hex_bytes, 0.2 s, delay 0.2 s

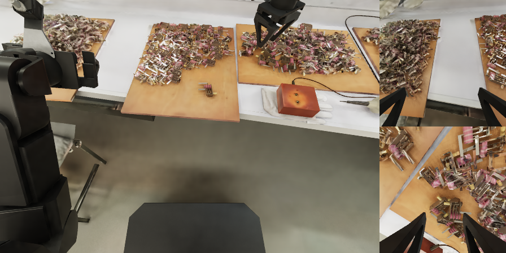R 221 295 454, -1 100 -1, 81 2 59, 50. L -263 258 311, -8 54 84, 99 13 0, 100. Base. Camera 366, 0 87 50, 100 0 0

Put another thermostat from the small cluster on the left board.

7FD8098037FC7FF8077ED800800800800800800018800800800
